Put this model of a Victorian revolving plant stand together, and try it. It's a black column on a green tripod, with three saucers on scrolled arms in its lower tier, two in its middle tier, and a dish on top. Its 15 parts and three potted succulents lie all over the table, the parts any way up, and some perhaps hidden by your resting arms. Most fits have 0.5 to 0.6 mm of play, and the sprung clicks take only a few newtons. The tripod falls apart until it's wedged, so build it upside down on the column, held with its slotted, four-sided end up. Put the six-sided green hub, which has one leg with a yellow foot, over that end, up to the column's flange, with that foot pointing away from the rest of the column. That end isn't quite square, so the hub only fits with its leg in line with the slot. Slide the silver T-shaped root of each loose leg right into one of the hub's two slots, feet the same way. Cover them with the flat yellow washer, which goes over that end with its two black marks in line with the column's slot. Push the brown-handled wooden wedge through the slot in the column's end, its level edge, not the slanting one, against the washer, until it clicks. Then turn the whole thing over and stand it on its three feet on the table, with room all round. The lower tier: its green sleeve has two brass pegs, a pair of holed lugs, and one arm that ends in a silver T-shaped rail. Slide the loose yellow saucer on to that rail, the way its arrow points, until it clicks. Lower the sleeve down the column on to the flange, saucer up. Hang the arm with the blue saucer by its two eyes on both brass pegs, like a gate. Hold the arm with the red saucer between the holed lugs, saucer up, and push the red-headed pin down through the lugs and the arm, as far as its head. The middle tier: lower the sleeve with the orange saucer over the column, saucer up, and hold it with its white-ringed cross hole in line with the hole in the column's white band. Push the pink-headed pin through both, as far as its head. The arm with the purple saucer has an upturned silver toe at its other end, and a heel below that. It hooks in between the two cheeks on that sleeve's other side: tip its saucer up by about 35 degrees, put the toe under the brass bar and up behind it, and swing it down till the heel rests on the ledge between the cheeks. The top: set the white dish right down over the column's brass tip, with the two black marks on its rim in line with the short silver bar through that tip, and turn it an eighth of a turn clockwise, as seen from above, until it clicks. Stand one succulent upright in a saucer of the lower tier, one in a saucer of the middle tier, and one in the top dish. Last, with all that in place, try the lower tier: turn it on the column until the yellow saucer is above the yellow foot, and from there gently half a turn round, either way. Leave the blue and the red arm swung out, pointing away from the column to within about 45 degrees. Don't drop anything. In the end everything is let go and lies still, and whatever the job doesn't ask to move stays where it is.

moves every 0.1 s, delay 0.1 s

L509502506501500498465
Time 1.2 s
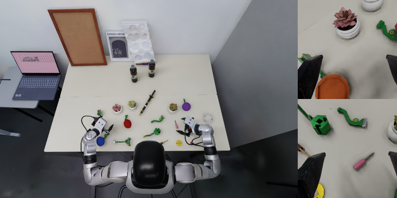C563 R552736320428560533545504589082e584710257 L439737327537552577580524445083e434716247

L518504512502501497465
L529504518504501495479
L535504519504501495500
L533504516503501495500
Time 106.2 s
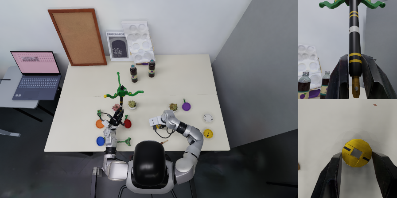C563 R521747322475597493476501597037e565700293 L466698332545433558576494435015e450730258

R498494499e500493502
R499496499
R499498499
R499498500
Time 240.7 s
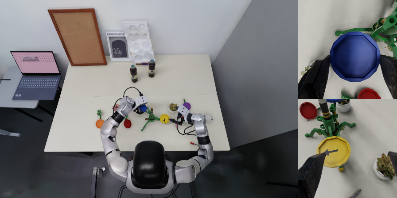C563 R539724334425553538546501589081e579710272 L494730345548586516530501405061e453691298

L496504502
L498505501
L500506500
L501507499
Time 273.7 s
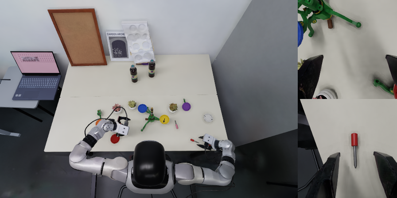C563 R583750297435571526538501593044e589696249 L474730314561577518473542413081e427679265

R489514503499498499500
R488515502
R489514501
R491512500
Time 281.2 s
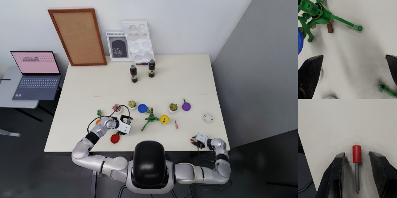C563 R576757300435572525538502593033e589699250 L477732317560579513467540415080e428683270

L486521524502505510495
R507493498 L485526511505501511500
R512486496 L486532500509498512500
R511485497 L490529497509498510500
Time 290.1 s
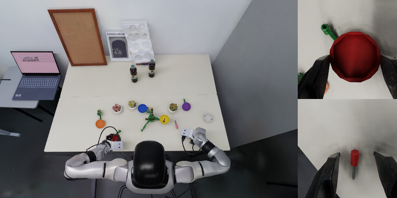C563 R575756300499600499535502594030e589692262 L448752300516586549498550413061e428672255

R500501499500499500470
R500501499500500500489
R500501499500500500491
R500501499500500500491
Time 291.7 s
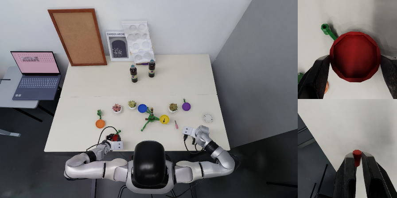C563 R576745300500600499534501594010e589684261 L448752300516586549498550413061e428672255

R498498501
R499498501
R499498501
R499498501
hold
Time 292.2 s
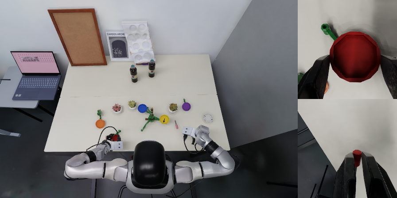C563 R575744300499600499534501594010e589684261 L448752300516586549498550413061e428672255

hold
hold
hold
R491504505503500503491 L509499509501500499490
R482508509505500506491 L518498517501501498490
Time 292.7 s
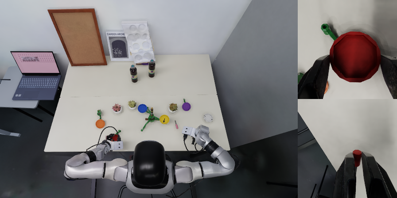C563 R575744300499600499534501594010e589685261 L449752300516586549498550413061e427673256

R474509511507500509491 L527497525501501497490
R472508509508500510491 L531496527501501496490
R473507509509500510491 L529495528501501496490
R472502509509500511491 L530494526500501495490
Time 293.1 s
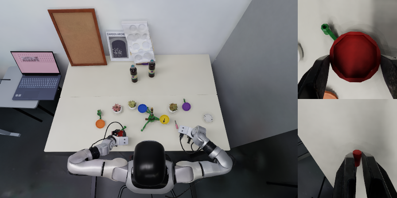C563 R567747304489599508535496594010e589689262 L458752308521585549497550414061e426680261

R472498509509500511491 L532493526500501493490
R472495509509499512491 L532492527500501492490
R480496506507499508491 L520493519500500495490
R474494507509499511491 L522489515495501492490
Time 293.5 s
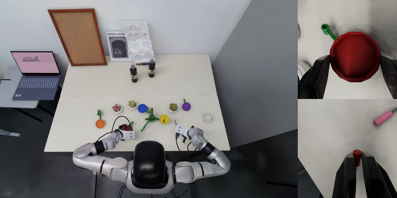C563 R558747307476595519536490593010e589695261 L470750316529584546499549413061e427687269

R465492509511500514491 L525485514490502489490
R472494506509500511491 L522486513492502490490
R472493506509500511491 L518485507491503489490
R468494505510501514491 L518482503489504487490
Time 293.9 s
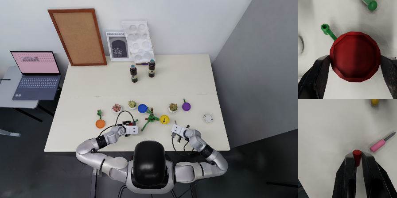C563 R549745310465589529538485591010e588699260 L476748318537586536501538408061e429689273

R458492505512501518491 L522477503487505483490
R456491504513502519491 L523475502486505482490
R457490504513503518491 L522473501486505482490
R457492502512503519491 L521471502486505483490
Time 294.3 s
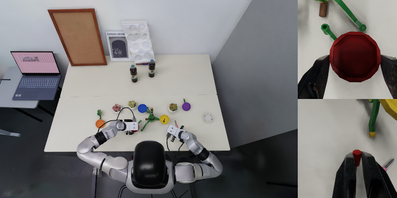C563 R536744313450576542545481587010e585708258 L482742317552584517501520402061e429688275

R458491503512504518491 L522473500486506482490
R459490505511506518491 L523475498487506482490
R461485507511507518491 L516482500493503487490
R464483507510508518491 L510486503498501493490e502506503
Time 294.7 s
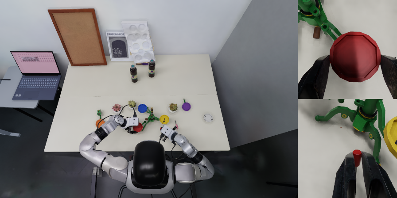C563 R522741316440557556556480580010e578718255 L488736315566575498497500400061e431690278

R470478508510509517491 L506489505501500496490e501505501
R473474510510509517491 L504491506503500498490
R480471512509510516491 L503492506504500499490
R482467513509511517491 L503494505503500499490
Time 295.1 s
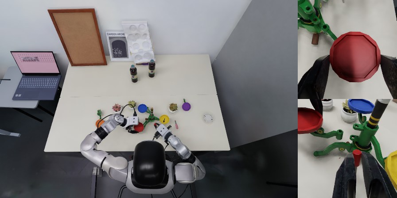C563 R512732322439534571571483569010e569726255 L489735315569572496496498400061e431691279

R489478508506507511491 L502494505
R490479505505506509491 L502496503
R490478504505505509491 L501497502
R488476503505505510491 L501499501
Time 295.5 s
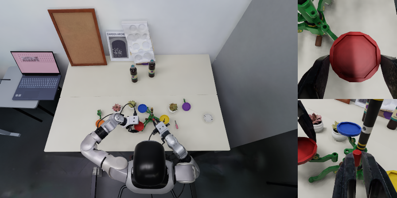C563 R510725326444522580580488559010e563729256 L489733316570572497496499400061e431691279

R489480501505503508491
R489485502503504506491e490503507
R488489502502504506491e489503507
R487493502500503506491
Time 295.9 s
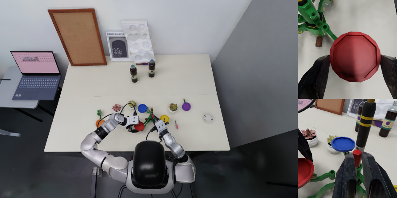C563 R509720329449515585585489552010e559731258 L490733316570571497496500400061e432691279

R487497501499502505491
R488494501500502505491
R488495501500502504491
R489496501500502504491
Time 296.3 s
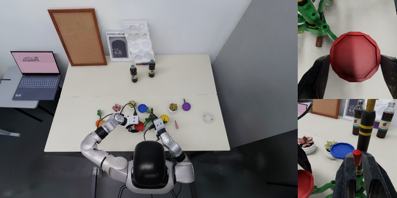C563 R507719331454513588588494547010e556732260 L490733316570571497496500400061e432691279

R491497499
R492497497
R492495496
R492495495
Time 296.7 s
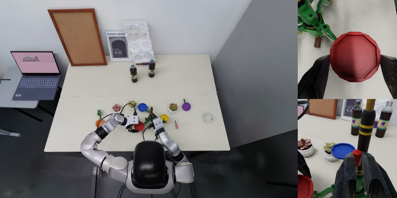C563 R507719332456513589589495545010e554732260 L490733316570571497496500400061e432691279

R492495495
R492496495
R494496496
R496496497
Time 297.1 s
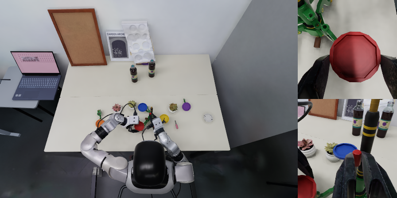C563 R505719332455513588589496546010e553732261 L490733316570571497496500400061e432691279

R498497498
R499499499
hold
hold
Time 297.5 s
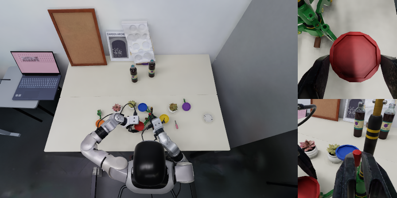C563 R505718331454511588588496546010e553732261 L490733316570571497496500400061e432691279

hold
hold
R497504502 L501498504
R495506503 L502497507
R495506503 L501498507
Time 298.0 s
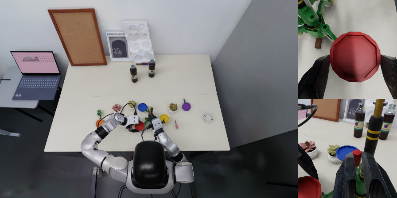C563 R504719332454511588588496547010e553732261 L491732317570571497496501400061e432691280

R498503502 L500500505
L502500504
L503500504
L504501504
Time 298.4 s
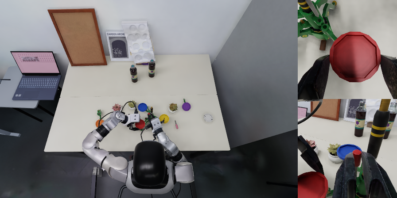C563 R503719332454511588588497547010e553732261 L491732319570571497496500400061e433692282

L505501504
L505501505
L502501504
L501501502
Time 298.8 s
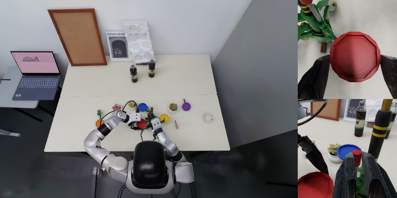C563 R503719332454511588588496547010e553732261 L493732320570571497496500400061e434692283

hold
hold
hold
R500500500501500501491
L501501501501500501490
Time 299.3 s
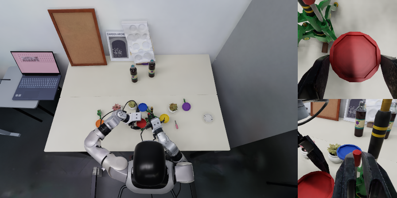C563 R503719332454511588588496546010e553732261 L493732320570571497496500400061e435692283

R501500500501500502491
R501502499500500502491
R501503500
R500503500
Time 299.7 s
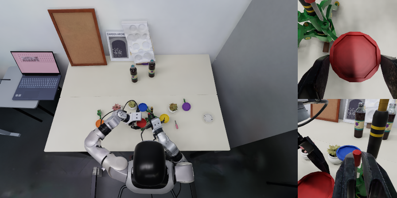C563 R504719332454509589589498546010e553732260 L493733321570572498496500400061e435692284

R500503500
R500503499
R500502500
R500502500
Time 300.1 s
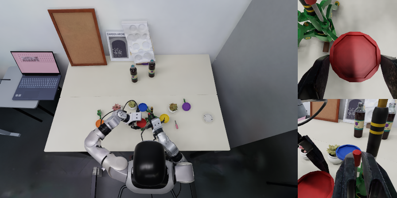C563 R504720332455509589589498546010e553732259 L493733321569572498496500400061e435692284

R500503500
R500502499
R500503499
R500503500
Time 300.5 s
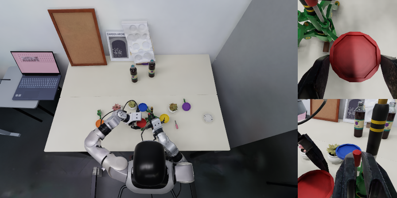C563 R504721332454509589589498546010e553732259 L493733321569572498497501400061e435692284

R500504500
R500505500
R500506500
R501506500
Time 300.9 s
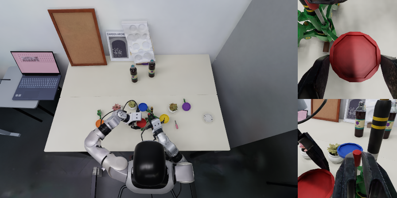C563 R503722332454509588589498546010e554732258 L493733321569572498497501400061e435692284

R501507500
R501509500
R501509501
R501510501
